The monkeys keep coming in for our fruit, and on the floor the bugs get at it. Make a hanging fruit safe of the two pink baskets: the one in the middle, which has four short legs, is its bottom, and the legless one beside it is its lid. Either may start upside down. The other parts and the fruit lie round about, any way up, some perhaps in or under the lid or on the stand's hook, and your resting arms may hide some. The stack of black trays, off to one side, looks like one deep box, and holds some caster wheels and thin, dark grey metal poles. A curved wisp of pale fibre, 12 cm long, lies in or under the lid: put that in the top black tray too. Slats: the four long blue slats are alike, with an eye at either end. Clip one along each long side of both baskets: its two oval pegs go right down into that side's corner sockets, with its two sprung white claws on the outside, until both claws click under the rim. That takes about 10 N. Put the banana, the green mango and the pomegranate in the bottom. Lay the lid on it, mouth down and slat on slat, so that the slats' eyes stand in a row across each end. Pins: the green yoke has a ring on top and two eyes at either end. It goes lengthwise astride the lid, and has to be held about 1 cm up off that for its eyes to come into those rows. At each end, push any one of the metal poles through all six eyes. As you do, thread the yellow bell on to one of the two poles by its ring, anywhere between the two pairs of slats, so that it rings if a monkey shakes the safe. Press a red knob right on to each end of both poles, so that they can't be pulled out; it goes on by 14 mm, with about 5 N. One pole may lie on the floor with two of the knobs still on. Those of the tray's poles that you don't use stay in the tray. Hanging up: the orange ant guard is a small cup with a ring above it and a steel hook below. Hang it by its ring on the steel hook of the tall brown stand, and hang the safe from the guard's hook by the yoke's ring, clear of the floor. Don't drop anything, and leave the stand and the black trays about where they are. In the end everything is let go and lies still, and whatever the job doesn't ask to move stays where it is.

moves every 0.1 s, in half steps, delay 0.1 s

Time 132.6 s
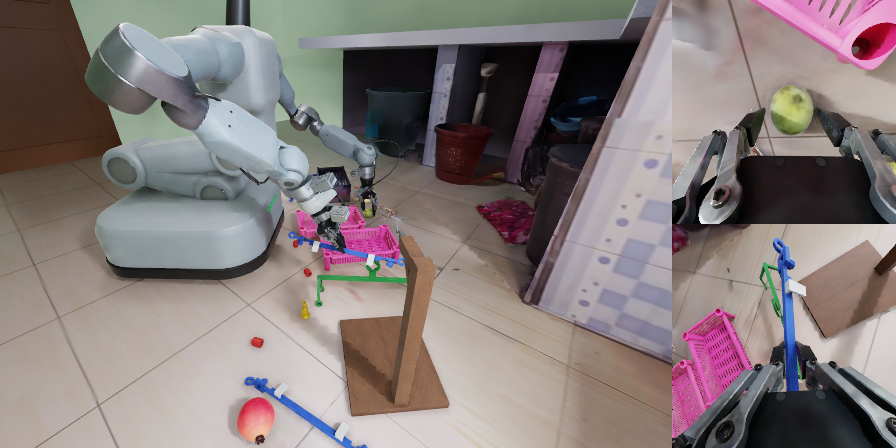C529 R508624429548588506472521406016e419504376 L541675582510598486436517575071e457561616

R582500537530474488490 L500500500500498500460
R576500547532478488490 L498500500500500500460e504490510
R572500553534480490490 L498500498498500500460e506488510
R565500569536482496490e504606530 L498500500500502500460
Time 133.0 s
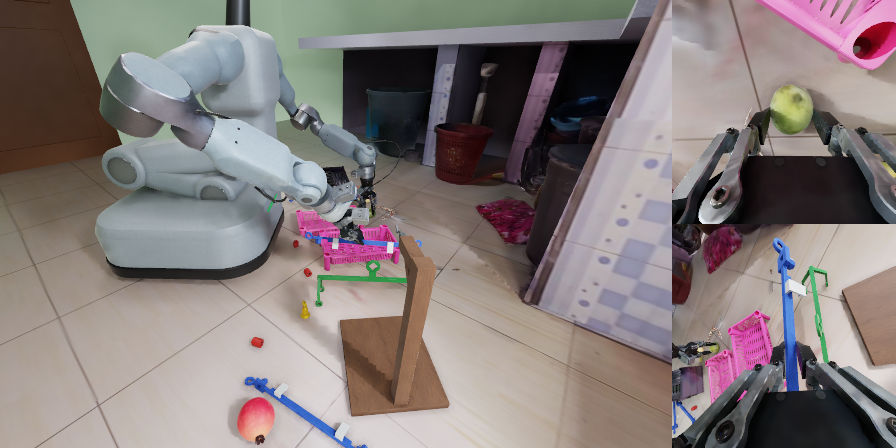C529 R523624441551578536493546411016e418515378 L541675582510598486435517574054e457560617

R561500576538486498490e520606536 L498500500500500500460
R551504584540486498490
R539516584536486500490
R507542578530490502490
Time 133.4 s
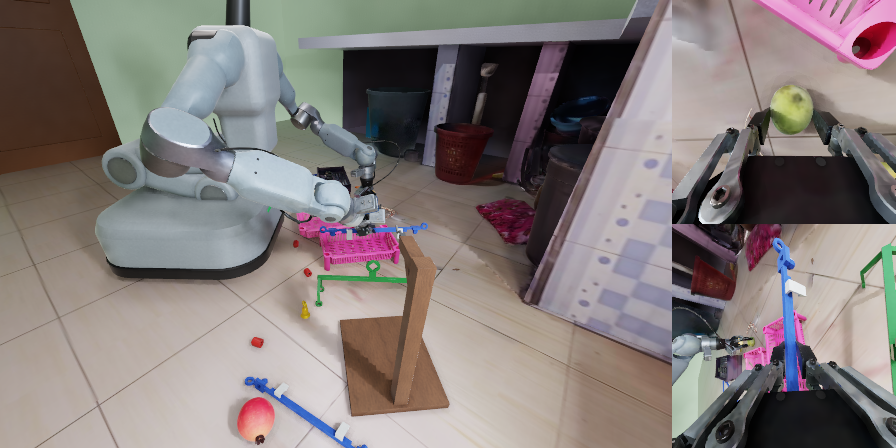C529 R533624460546562563505569428016e422535385 L541675582510598485435517574054e457559617

R483560572526492502490e530552534
R459586562520494504490e522544532
R448596554514494502490 Le506490508
R462582530508496502490 Le508490508
